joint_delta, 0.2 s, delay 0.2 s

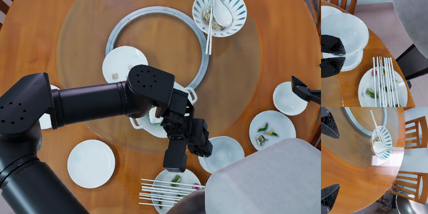R joints 18 -7 -29 -152 18 70 61, 377 -343 215, 79 21 -58, 26 -97 0, 92. L joints 91 142 68 -117 -6 -32 -50, 172 -12 162, -46 -33 -83, 19 87 -45, 4. Camera 169 123 1002, 19 -3 -98, -14 -99 0

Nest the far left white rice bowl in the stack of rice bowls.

L510505495514484494513496
